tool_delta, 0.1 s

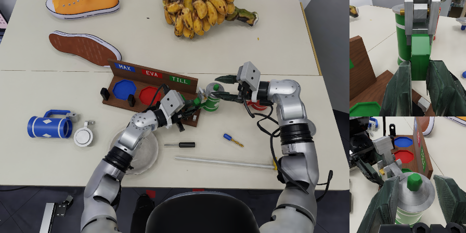R 118 534 319, -89 33 30, 31 -5 95, 39. L 64 589 290, 88 18 43, 44 -1 -90, 14. Camera 678, 0 92 39, 100 0 0

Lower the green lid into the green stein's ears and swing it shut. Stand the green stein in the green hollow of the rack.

R504499499501501499501 L497498499501499499486
